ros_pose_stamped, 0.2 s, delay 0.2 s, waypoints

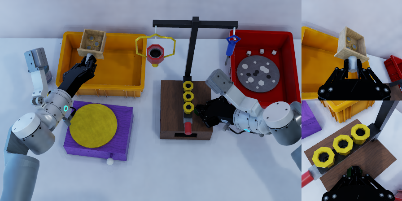R 566 -22 67, 43 61 -66, 82 -57 1, 0. L 659 269 143, 90 -34 -27, -14 -82 56, 17. Camera 97 94 1056, 44 1 -90, 3 -100 0
right_pose: {position: {x: 0.5657, y: -0.0223, z: 0.0670}, orientation: {x: -0.808, y: -0.424, z: -0.366, w: 0.185}}
right_gripper: {position: 0.0000}
left_pose: {position: {x: 0.6592, y: 0.2693, z: 0.1430}, orientation: {x: 0.791, y: 0.101, z: 0.533, w: 0.284}}
left_gripper: {position: 0.0166}

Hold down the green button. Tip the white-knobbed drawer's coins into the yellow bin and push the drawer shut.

left_pose: {position: {x: 0.6790, y: 0.2796, z: 0.1491}, orientation: {x: 0.790, y: 0.103, z: 0.533, w: 0.284}}
left_gripper: {position: 0.0000}
